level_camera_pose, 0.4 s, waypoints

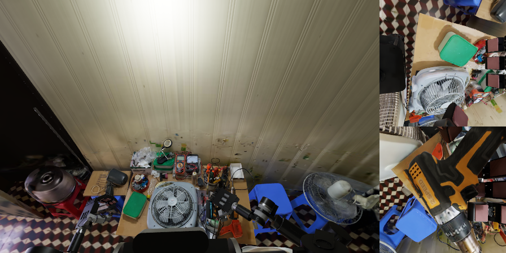R 205 1266 444, -57 78 -23, 15 39 91, 32, tips -35 80 175, -30 135 162, -28 155 137, -22 159 98. L -503 1216 417, 86 -15 49, 26 -69 -67, 84, tips -26 -96 159, -2 -183 189, -7 -206 164, -9 -224 134. Camera 1521, -1 73 69, 100 1 0
R551817361443578477515539591032t500500500i500500500m500500500r500500500 L374804354586485549526431433084t500500500i500500500m500500500r500500500

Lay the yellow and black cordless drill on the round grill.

R511814365454584470515541590030r501500500 L374804354586485549526431433083t501500500
